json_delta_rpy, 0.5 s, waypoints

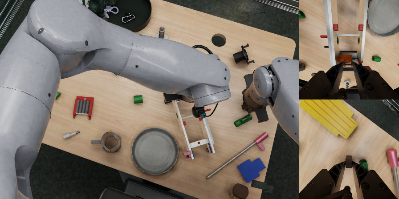R 433 -176 16, 0 1 -100, -85 -52 0, 15. L 387 22 94, 19 14 -97, -59 81 0, 23. Camera 93 23 937, 27 9 -96, 33 -95 0

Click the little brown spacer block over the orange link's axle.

{"right": {"position": {"x": -0.2, "y": 0.0, "z": 0.0}, "grip": 0.00}, "left": {"position": {"x": 2.8, "y": 0.1, "z": 0.3}, "rotation": {"roll": -3.0, "pitch": 5.0, "yaw": 0.0}, "grip": 0.00}}
